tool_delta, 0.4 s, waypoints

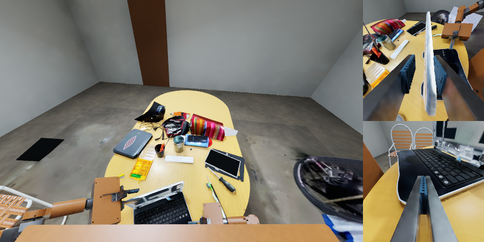R 56 786 157, -94 35 3, 3 0 100, 0. L -190 584 214, 73 57 38, 34 17 -92, 26. Base. Camera 820, 1 63 78, 100 -1 0

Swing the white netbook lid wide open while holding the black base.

R500500500 L497479503495496492499 B500500500
